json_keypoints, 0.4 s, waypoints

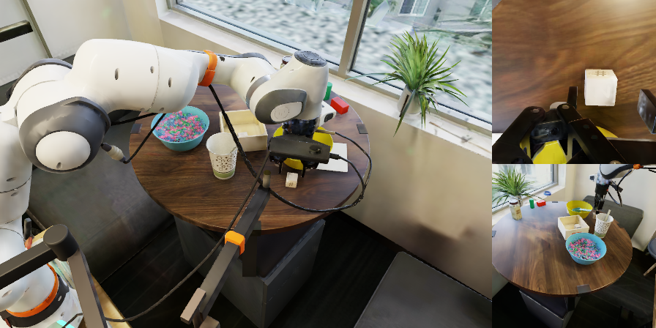R 645 -219 53, 0 0 -100, -56 83 0, 55. Camera 104 -579 755, 49 48 -73, 71 -70 1
{"arm": {"points": [644.8, -219.6, 172.8, 665.6, -250.3, 52.7, 623.7, -188.1, 53.0]}}

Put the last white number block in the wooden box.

{"arm": {"points": [647.8, -220.9, 142.6, 669.2, -251.7, 22.6, 626.9, -189.8, 22.5]}}
